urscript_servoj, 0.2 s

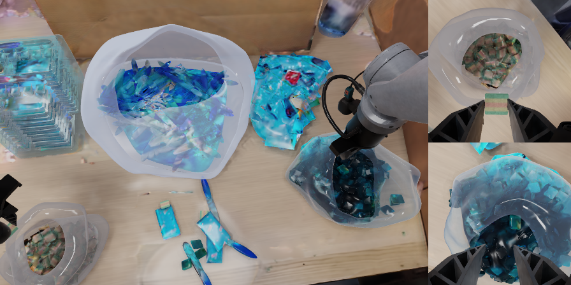R joints 40 -53 -87 -94 119 37 11, 393 -344 151, 0 -1 -100, 38 -93 1, 25. L joints -60 -29 83 -116 -7 -9 -56, 320 326 199, 2 1 -100, -74 67 -1, 20. Camera 97 -15 843, 46 -7 -88, -14 -99 0
servoj([0.6901, -0.9300, -1.5150, -1.6423, 2.0818, 0.6475, 0.1936]) # right
rq_move(177) # right
servoj([-1.0489, -0.5088, 1.4526, -2.0283, -0.1288, -0.1591, -0.9715]) # left
rq_move(192) # left

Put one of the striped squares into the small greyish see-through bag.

rq_move(179) # right
servoj([-0.9291, -0.5296, 1.4159, -2.0592, -0.1048, -0.0823, -0.9051]) # left
rq_move(211) # left
